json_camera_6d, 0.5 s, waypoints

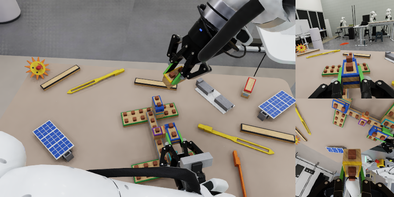R 67 -61 601, -52 66 55, 56 74 -37, 31. L 79 119 687, -23 -74 63, 97 -18 15, 32. Camera 738, 0 -64 -77
{"right": {"position": [0.067, -0.061, 0.601], "rotation": [0.648, -0.112, 0.753, 0.556, 0.745, -0.368], "gripper": 0.031}, "left": {"position": [0.079, 0.119, 0.687], "rotation": [-0.002, -0.644, -0.765, 0.973, -0.178, 0.147], "gripper": 0.032}}

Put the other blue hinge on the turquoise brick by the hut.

{"right": {"position": [0.104, -0.076, 0.587], "rotation": [0.364, -0.332, 0.870, 0.745, 0.665, -0.058], "gripper": 0.000}, "left": {"position": [0.095, 0.186, 0.686], "rotation": [-0.005, -0.644, -0.765, 0.971, -0.185, 0.150], "gripper": 0.000}}
